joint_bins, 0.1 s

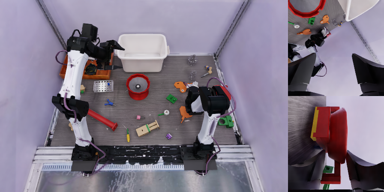R joints 2 116 31 61 63 -67, 333 -452 53, 46 -87 -19, 6 -18 98, 48. L joints -11 112 135 -81 29 -94, 406 120 342, 37 -55 -75, 86 -9 49, 86. Camera -171 7 968, 49 -1 -87, -1 -100 0

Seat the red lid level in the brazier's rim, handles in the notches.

128 127 128 126 128 128 59 128 128 128 128 128 128 255
